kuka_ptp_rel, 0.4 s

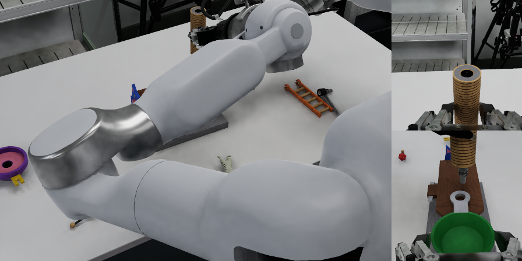R joints 15 45 -58 60 52 -1 -67, 600 -113 103, 6 82 -58, 100 -7 0, 75. L joints -8 -72 44 -106 -102 17 -87, 608 -50 210, 87 -6 -49, -8 -100 -1, 30. Camera -211 454 807, 64 -39 -66, -52 -85 0

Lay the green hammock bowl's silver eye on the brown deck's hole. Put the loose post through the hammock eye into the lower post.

R: PTP_REL {A1 -0.34, A2 -0.01, A3 -0.11, A4 -0.05, A5 -0.04, A6 0.34, A7 0.21}
R: GRIP(34.3)
L: PTP_REL {A1 0.96, A2 -0.03, A3 0.99, A4 0.45, A5 0.88, A6 -0.46, A7 0.50}
L: GRIP(0.0)
